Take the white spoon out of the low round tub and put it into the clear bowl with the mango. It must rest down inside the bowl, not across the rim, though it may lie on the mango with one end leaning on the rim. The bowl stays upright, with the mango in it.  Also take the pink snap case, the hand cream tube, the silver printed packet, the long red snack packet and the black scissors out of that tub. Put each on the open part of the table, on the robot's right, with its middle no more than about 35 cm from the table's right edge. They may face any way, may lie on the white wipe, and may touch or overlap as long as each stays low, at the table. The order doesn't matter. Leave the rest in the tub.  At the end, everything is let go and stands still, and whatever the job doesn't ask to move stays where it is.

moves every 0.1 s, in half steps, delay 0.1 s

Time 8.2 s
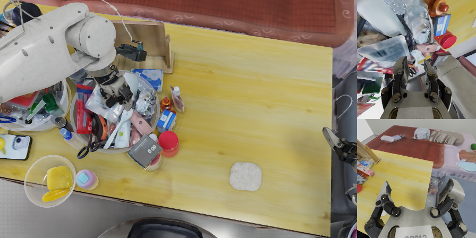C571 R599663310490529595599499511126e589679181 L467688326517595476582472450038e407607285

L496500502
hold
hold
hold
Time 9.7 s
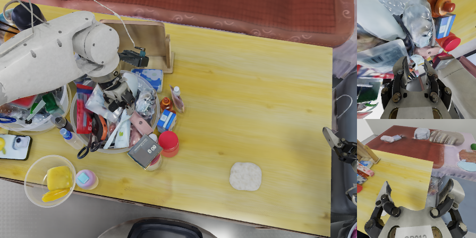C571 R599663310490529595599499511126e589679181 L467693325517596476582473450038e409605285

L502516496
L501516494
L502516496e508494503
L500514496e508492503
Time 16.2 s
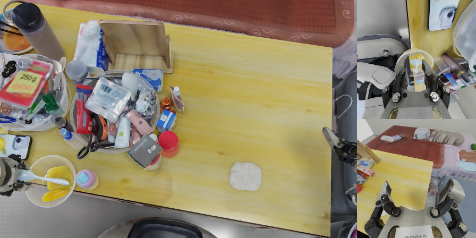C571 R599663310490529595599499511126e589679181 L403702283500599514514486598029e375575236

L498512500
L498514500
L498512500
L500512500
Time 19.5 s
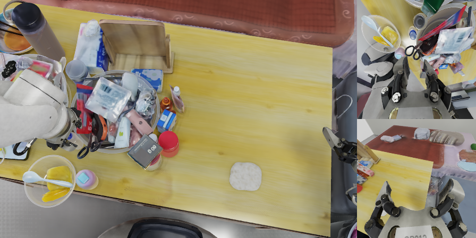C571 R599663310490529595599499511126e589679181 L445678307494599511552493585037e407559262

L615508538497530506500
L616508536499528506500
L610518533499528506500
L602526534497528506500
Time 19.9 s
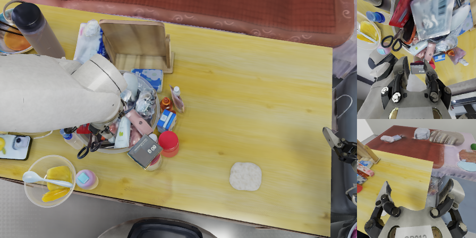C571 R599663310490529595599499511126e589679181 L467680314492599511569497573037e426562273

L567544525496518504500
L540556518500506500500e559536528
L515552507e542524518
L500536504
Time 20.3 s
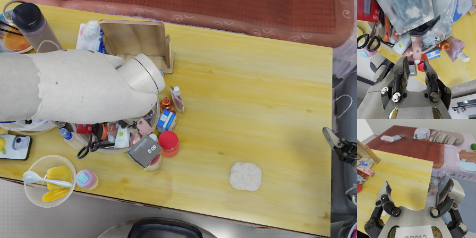C571 R599663310490529595599499511126e589679181 L477689317491599511574499567037e437568279

L496518502
L498508500
hold
hold
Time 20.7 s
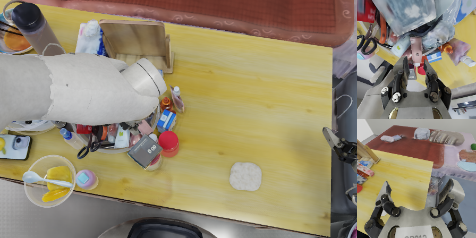C571 R599663310490529595599499511126e589679181 L477691318491599511574499567037e439570280

L498508502
L498514502500502502500
L498516500
L500516500
L498516500
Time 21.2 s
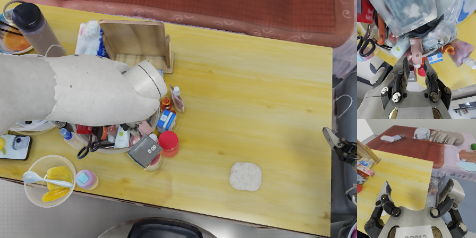C571 R599663310490529595599499511126e589679181 L477694317491599511575500567037e440571281

L498516502e516506502
L498516502500502502500e518504502
L498510502
L498510502
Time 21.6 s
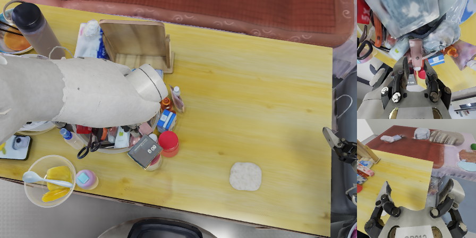C571 R599663310490529595599499511126e589679181 L477696318490599511575500566037e442573281

L498512502
L498514500
L498514500
L498514502
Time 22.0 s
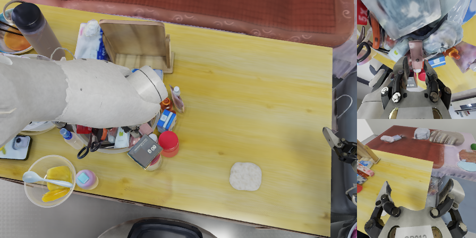C571 R599663310490529595599499511126e589679181 L476698318490599511575500566037e443574282

L498514502
L498514502
L498514502
L496512502
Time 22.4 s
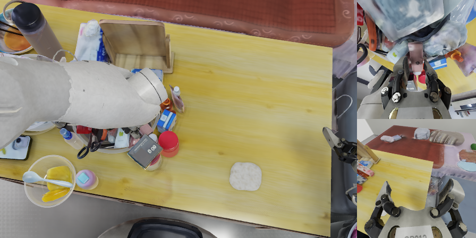C571 R599663310490529595599499511126e589679181 L476701318490599511575500566037e443576283

L498508502
L498504502
hold
hold
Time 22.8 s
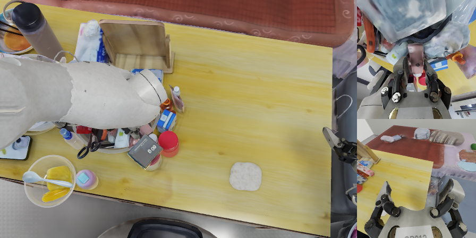C571 R599663310490529595599499511126e589679181 L476702318490599511575500566037e443577283

L500500502500500500463
L500500502500500500463
L500500500500500500472
L500500500500500500472
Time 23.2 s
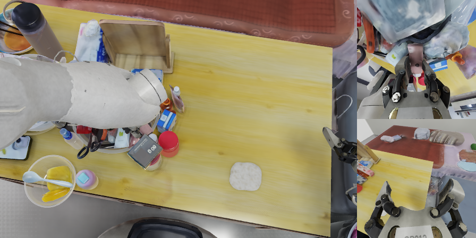C571 R599663310490529595599499511126e589679181 L476702318490599511575500566028e443575283

L500500500500500500473
hold
L494478505
L491456509
L493422515
L497402512
L539424486503500492490
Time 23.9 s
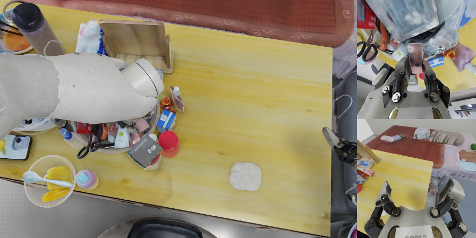C571 R599663310490529595599499511126e589679181 L474692320489599510575501566028e441571280

L576456458507500485490
L592484436505504485490
L594492434507504487490
L593498432507504487490
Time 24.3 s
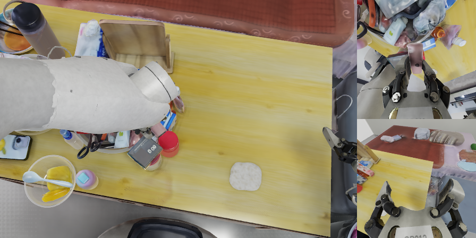C571 R599663310490529595599499511126e589679181 L488684312498599514574492566028e443564275

L595498432505504487490
L593506432505504487490
L593512432505504487490e531522509
L589526430505504487490e528538521
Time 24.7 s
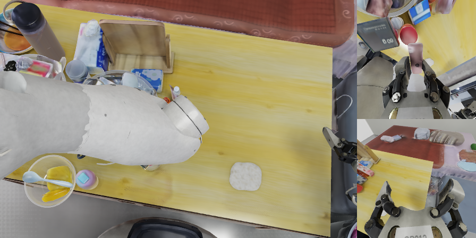C571 R599663310490529595599499511126e589679181 L509685298508598519574481565028e453565274

L591536428502502484490
L585548427503502486490
L580556433503502488490e541578530
L576564438503504488490e534598537
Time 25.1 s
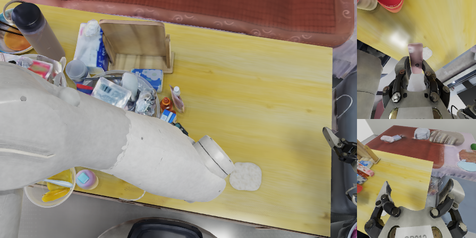C571 R599663310490529595599499511126e589679181 L526694286518595524572471563028e462575277

L578570436501502486490
L565576445501500488490
L552578458503500490490e531606513
L528574479e508604519
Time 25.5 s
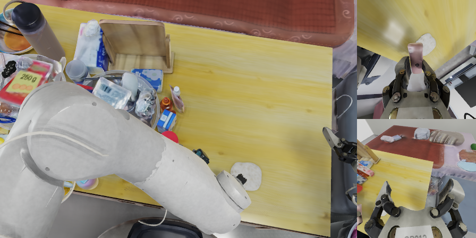C571 R599663310490529595599499511126e589679181 L540708277528592527570462560028e469592281

L516568478
L509546493
L504534498e494548505
L502516502e487534507
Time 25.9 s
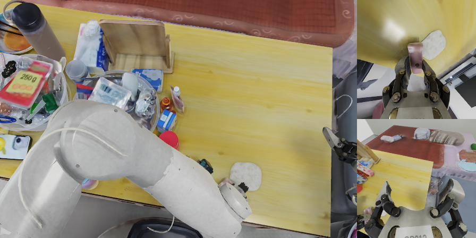C571 R599663310490529595599499511126e589679181 L542717274528593526570462561028e471604282

L500508496
hold
hold
hold
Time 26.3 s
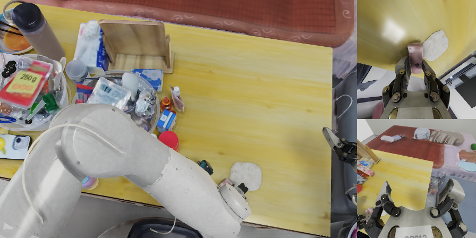C571 R599663310490529595599499511126e589679181 L542719274528593525569462561028e470608283

hold
L500498502500500500518
L500496502500500500518
L500496502500500500515
Le490510505
Le490510505
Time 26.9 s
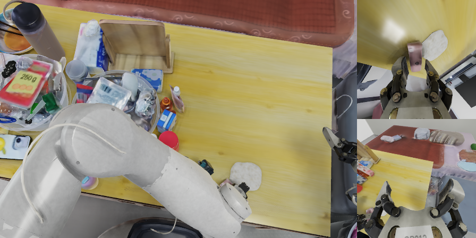C571 R599663310490529595599499511126e589679181 L543718274528593525569462561044e470608283

L500502496
hold
hold
hold
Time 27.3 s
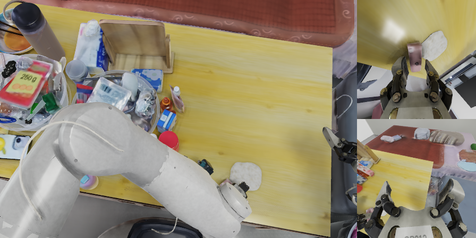C571 R599663310490529595599499511126e589679181 L542718274528593525569462562044e469609283

L496478498500500502540
L490454497500500500540
L477424508502508502540e452458519
L462410518503514508530e438444521
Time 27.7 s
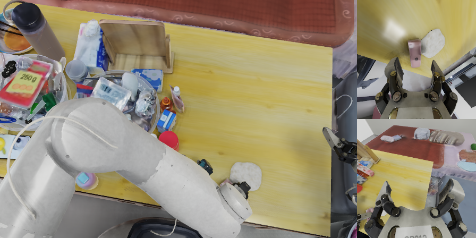C571 R599663310490529595599499511126e589679181 L540713274527593525571463561082e466605284

L449408535503520510518
L440412546505526512507
L434418557507528513500
L432422557507530513500
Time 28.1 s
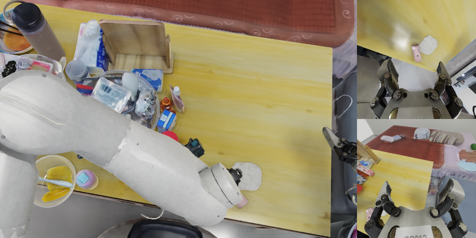C571 R599663310490529595599499511126e589679181 L529696280523595522583469547105e452592287

L424434560507530513500
L416444563508528515500e412456489
L408458564506528516500e412468489
L408468564506528516500
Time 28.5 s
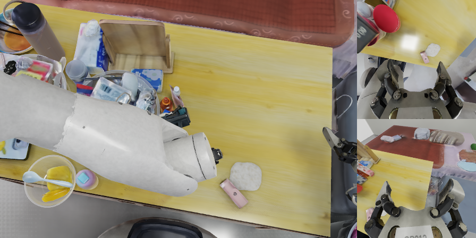C571 R599663310490529595599499511126e589679181 L512683293517596521595478522105e434580285

L402484564506526516500
L402494562504526516500
L398500559504524516500e453466473
L398500563506524516500e470450465
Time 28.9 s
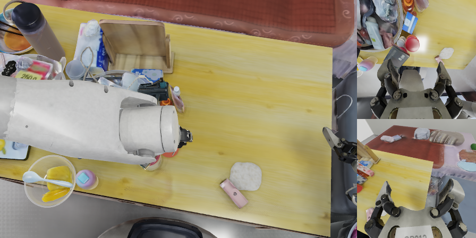C571 R599663310490529595599499511126e589679181 L495681303512597521599487503105e421578282

L394498567508526517500
L394500567506526516500
L396500565506524516500
L396498567506524516500
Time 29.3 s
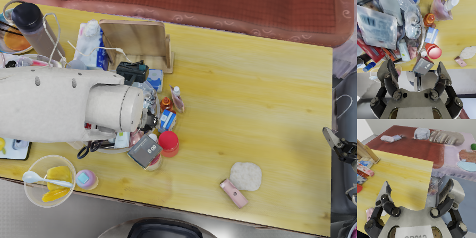C571 R599663310490529595599499511126e589679181 L472682317505597524598500479105e416570276

L404504562506524516500
L408510562506522516500
L433526547503514510500e485518508
L454538539503506506500e488532515
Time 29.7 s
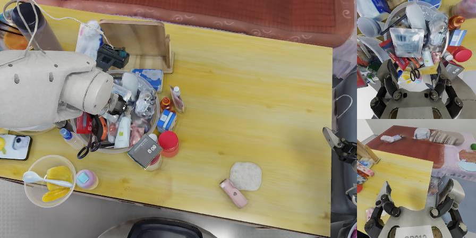C571 R599663310490529595599499511126e589679181 L457683327500596527593510463105e414568274

L478542520
L491534511
L499516506
L500506502
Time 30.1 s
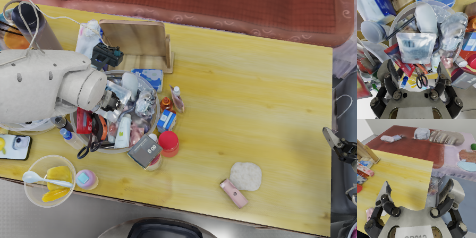C571 R599663310490529595599499511126e589679181 L453690331499596527592511462105e413573277

hold
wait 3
L500506504
L500512504
L498514504
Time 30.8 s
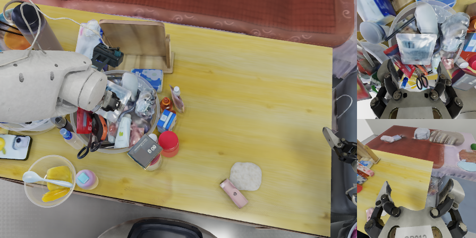C571 R599663310490529595599499511126e589679181 L453691332499596527592511462105e413574278

L500510504
L500510504
L500514504500500498500
L498516504
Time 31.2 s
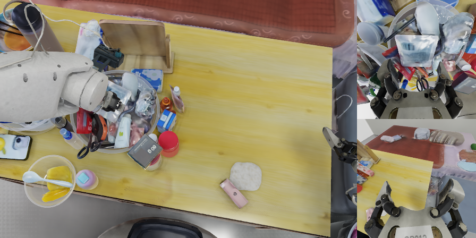C571 R599663310490529595599499511126e589679181 L453693332500596527592511462105e414575279

L498510502
L498508502
L500512504
L500510502
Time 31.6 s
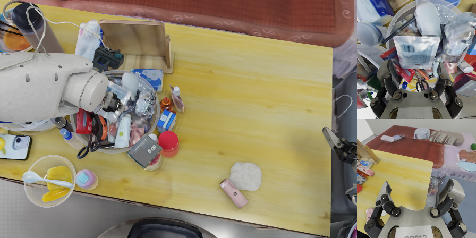C571 R599663310490529595599499511126e589679181 L453696333500596527592511462105e414577280

L500510502
L500512504
L500510504
L502510504
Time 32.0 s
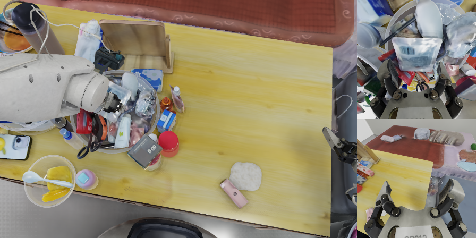C571 R599663310490529595599499511126e589679181 L452698334500596527592511462105e414579281

L502512504
L500510502
L500510502
L500512504
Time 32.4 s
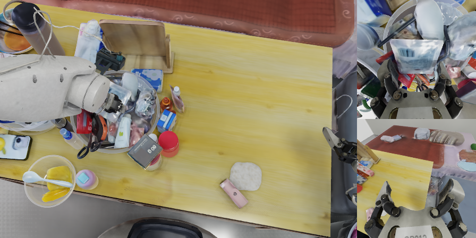C571 R599663310490529595599499511126e589679181 L453700334500596527592511462105e415580281

L500510504
L500504502
L500500500
hold
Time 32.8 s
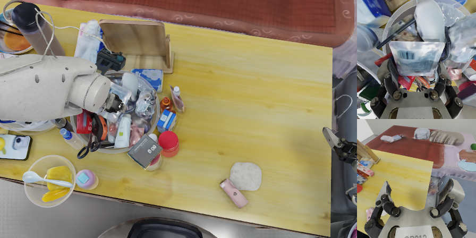C571 R599663310490529595599499511126e589679181 L453701335500596527592510462105e415581282

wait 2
L500500500500500500475
L500500500500500500475
L498500500500500500480
L498500500500500500482
